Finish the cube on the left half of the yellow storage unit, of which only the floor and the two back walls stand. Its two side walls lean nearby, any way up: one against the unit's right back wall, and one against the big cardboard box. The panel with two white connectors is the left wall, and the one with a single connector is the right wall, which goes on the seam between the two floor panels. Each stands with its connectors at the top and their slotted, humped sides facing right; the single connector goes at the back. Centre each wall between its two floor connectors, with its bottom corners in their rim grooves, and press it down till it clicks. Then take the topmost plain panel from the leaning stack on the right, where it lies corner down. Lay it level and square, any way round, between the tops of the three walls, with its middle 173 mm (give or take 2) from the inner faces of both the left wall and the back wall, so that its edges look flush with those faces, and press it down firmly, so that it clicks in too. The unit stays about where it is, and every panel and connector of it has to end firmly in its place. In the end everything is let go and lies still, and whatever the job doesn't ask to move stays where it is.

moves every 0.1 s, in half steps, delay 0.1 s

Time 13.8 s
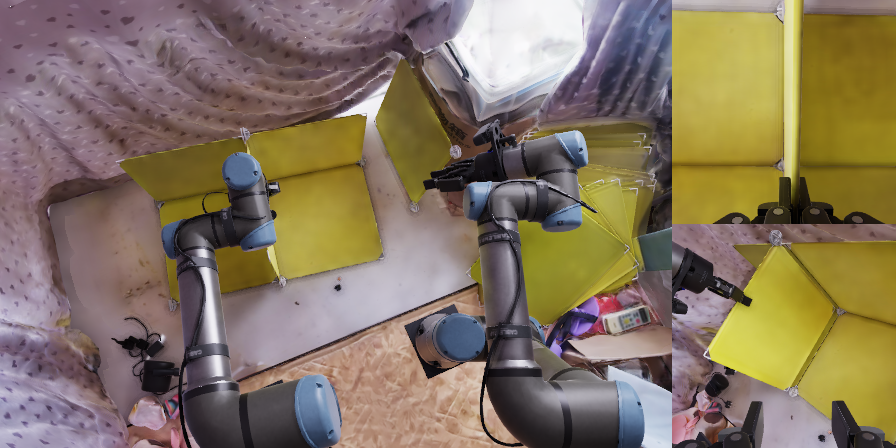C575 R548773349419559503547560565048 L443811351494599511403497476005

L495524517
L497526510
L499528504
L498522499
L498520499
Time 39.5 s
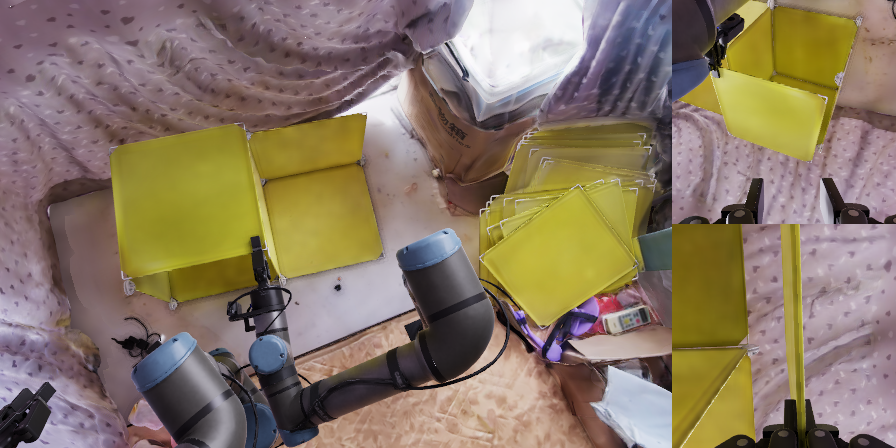C575 R446791319477498597504400499005 L380704237511571569410536477041

R487518496 L502496494
R492508498
hold
hold
hold
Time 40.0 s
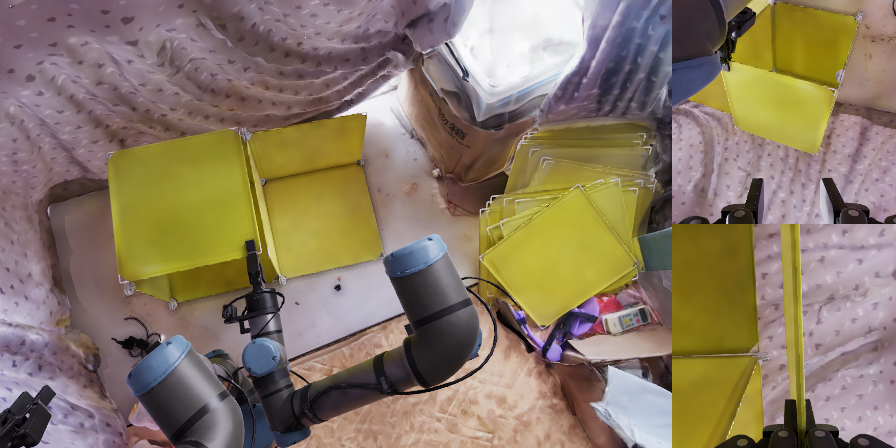C575 R443795319477498597504400499005 L381703236511571570410536477041

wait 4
R502510501
R504522501
R506534502
R506538502
R504532501
R502526501
R500522500
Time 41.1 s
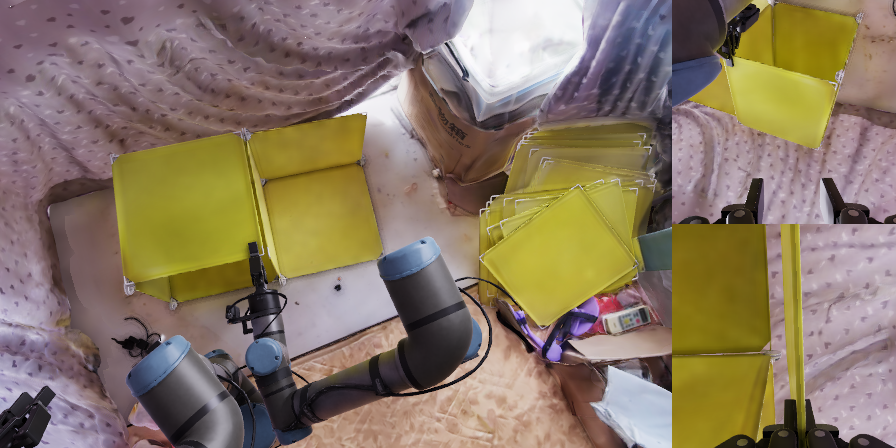C575 R443802319477498597504400499005 L381703236511571570410536477041

R502524501
R502522501
R502522501
R500518500
R502514501
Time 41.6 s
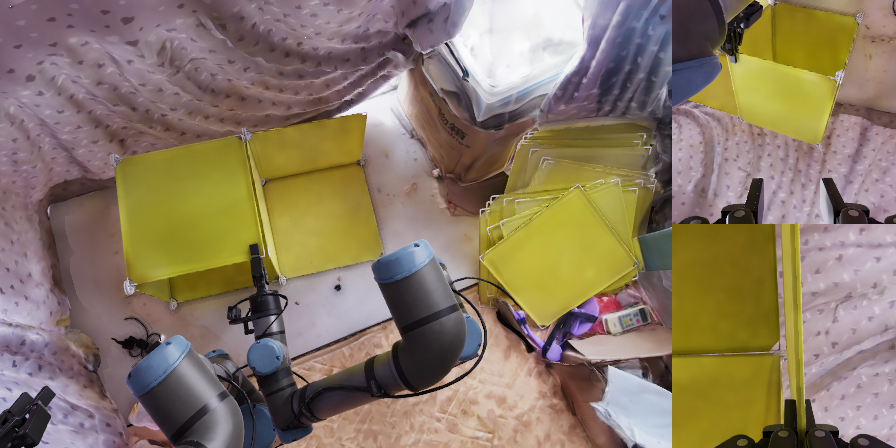C575 R443807319477498597504400499005 L381703236511571570410536477041

R502508501
R502504501
hold
hold
hold
R502502501499500502519
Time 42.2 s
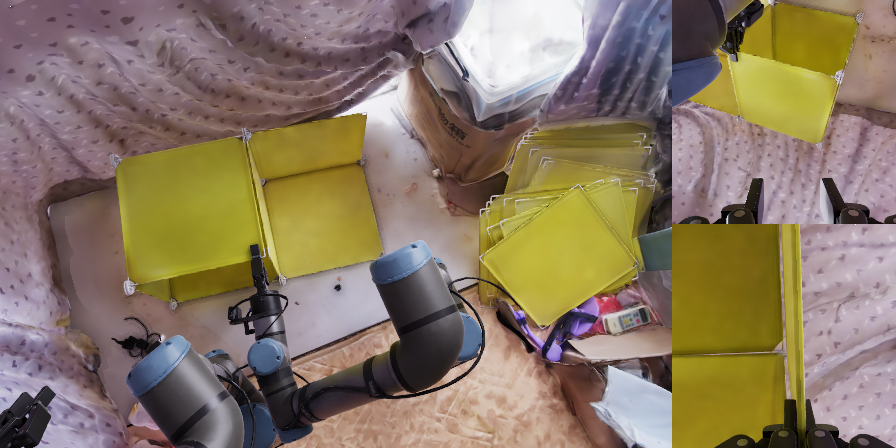C575 R443808319477498597504400499005 L381703236511571570410536477041

R501500498499500502519
R501500496497500501519
R502498494498500499510
R504498489496498499500
R503498484494496498500
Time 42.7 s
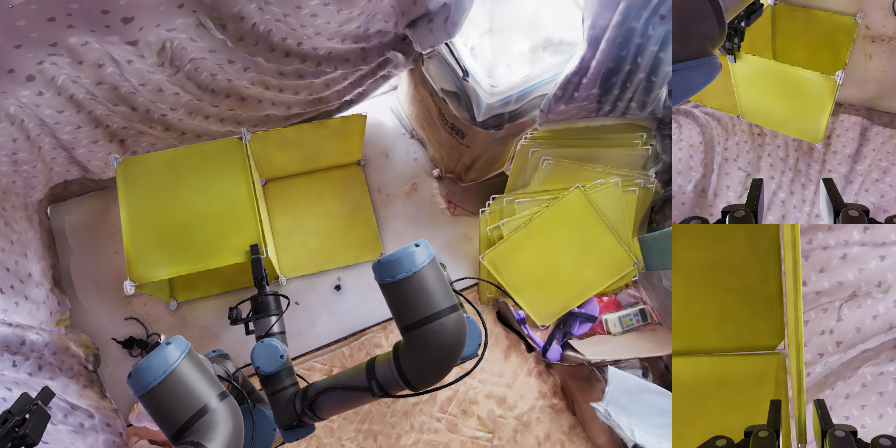C575 R444808318477499597504400500023 L381703236511571570410536477041

R505498476490494497500
R505498472487492496500
R506496466480490496500
R508496463475490494500
R510490461469490490500
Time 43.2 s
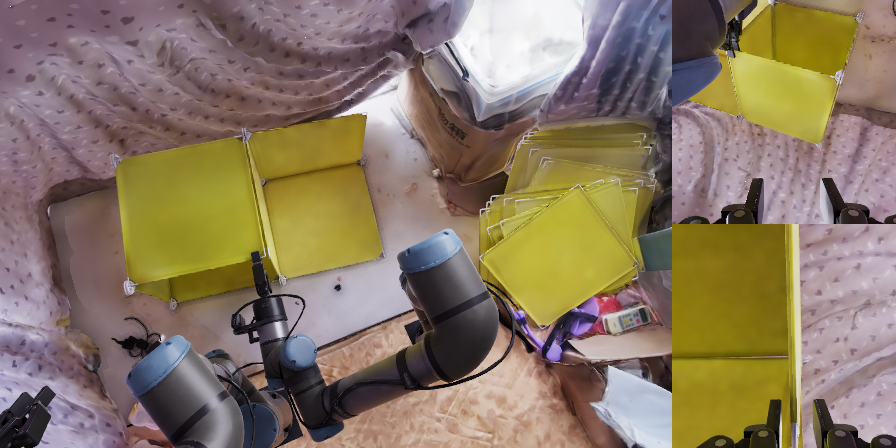C575 R445808313471510595501401511024 L381703236511571570410536477041

R508486461464490487500
R504464480461490486500
R498446499459490485500
R479442527457490484476
R458448539455490482476
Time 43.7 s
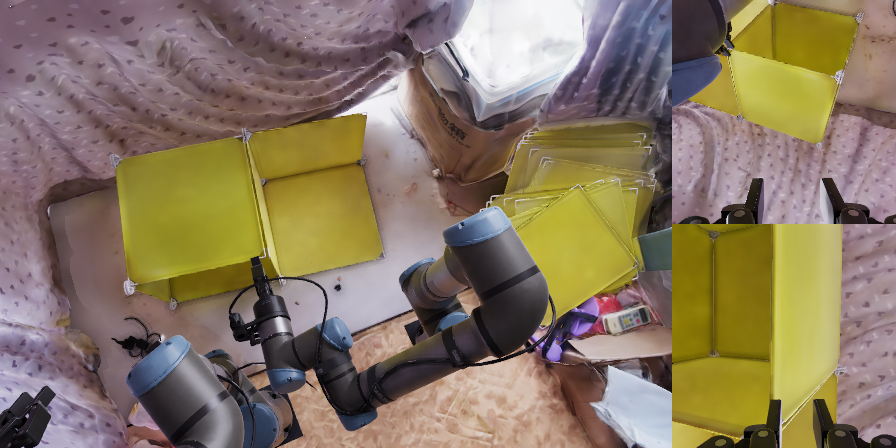C575 R445801308467540585489409539024 L381703236511571570410536477041

R426464561454490479476
R406474571455490477491
R393482582455488477500
R393482580455488477500
R395484582453488477500
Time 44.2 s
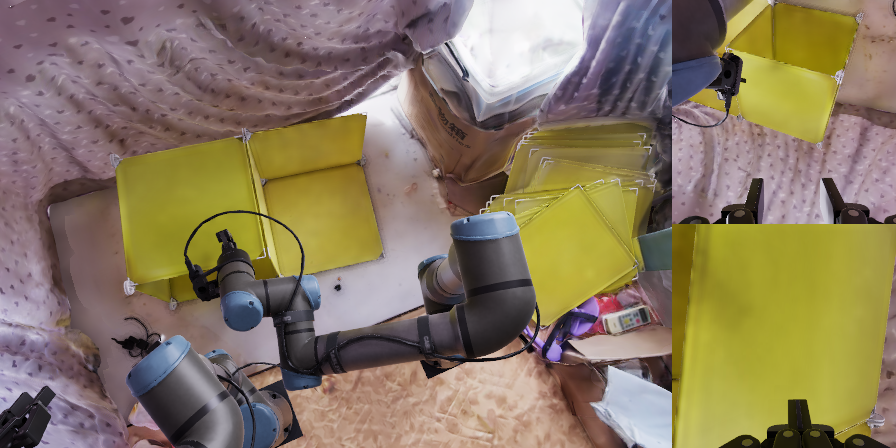C575 R427794323471573561471432567000 L381703236511571570410536477041

R395486580453490477500
R397502581451490476500
R398514577451488474500
R426546556460490479500
R453566536471492485500
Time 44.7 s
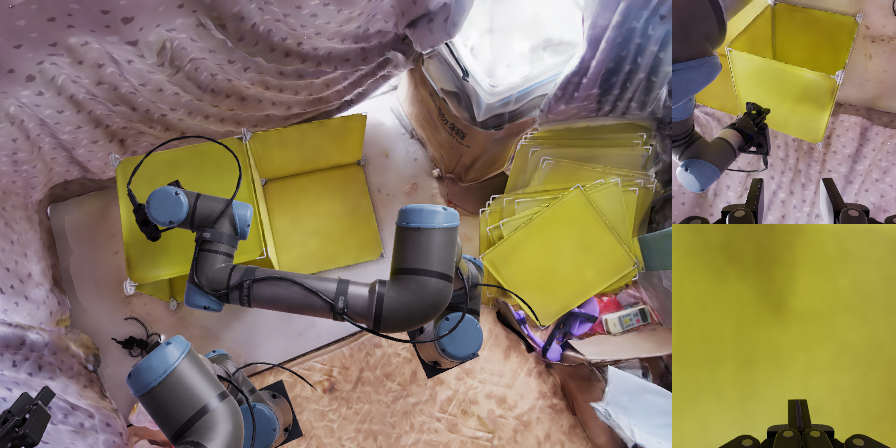C575 R403794341484595526455469583000 L381703236511571570410536477041

R483564514484496491500
R491546508491498495500
R498522499
R500508500
hold
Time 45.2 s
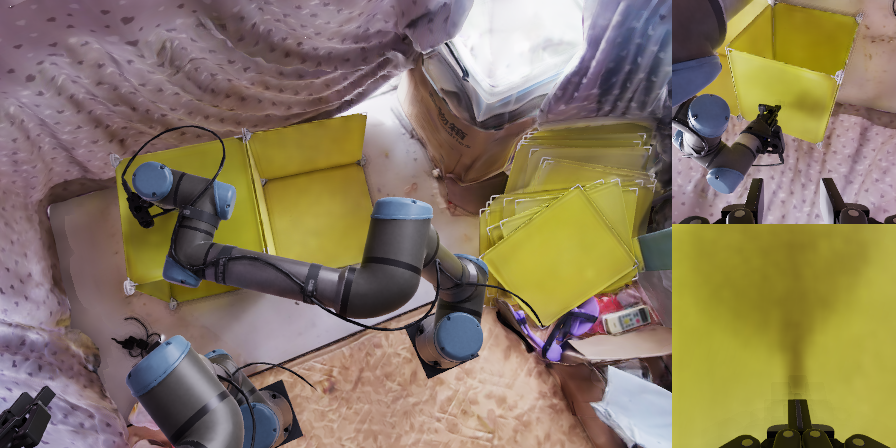C575 R399805344489598516451481585000 L381703236511571570410536477041

hold
R500504500
R500510500
R500514500
R501516498
R500514500
R500512500
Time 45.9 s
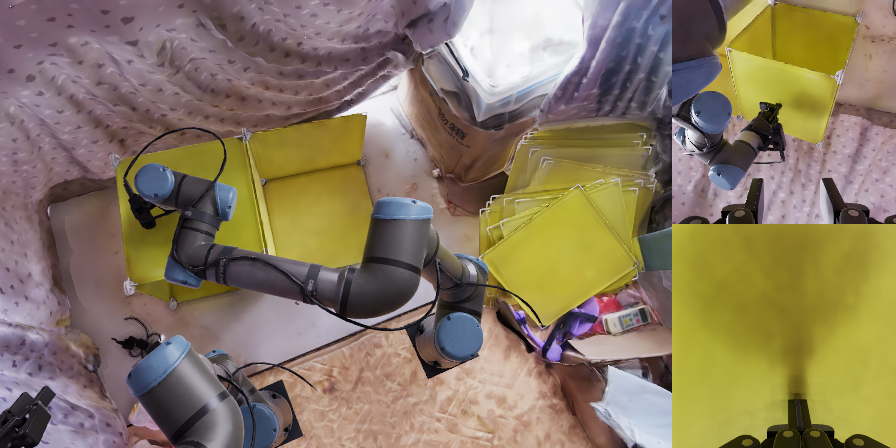C575 R399807344489598516451481585000 L381703236511571570410536477041

R498508499
R501508498
R501506498
R501506498
R501506498
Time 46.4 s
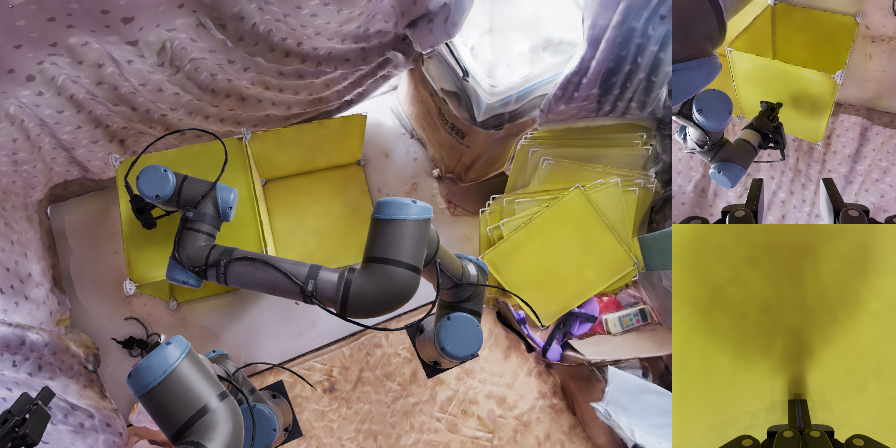C575 R399808344488598516451480585000 L381703236511571570410536477041

R501506498
R501506498
R501506498
R501506498
R501506498
R500506500
R501506498
R501506498
R501506498
R501506498
R501494498
R501484498
R509456497500500500540
R518434495500500500540
R547412490500500500540
R569406486500500500540
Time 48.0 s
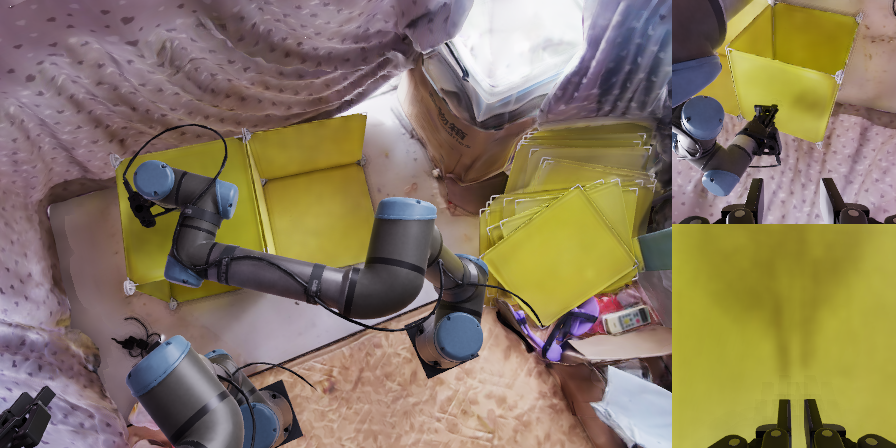C575 R402800344489598516451481585018 L381703236511571570410536477041

R576414486499500502536
R566430489499500502525
R545454491500498500513
R530468493
R511484497
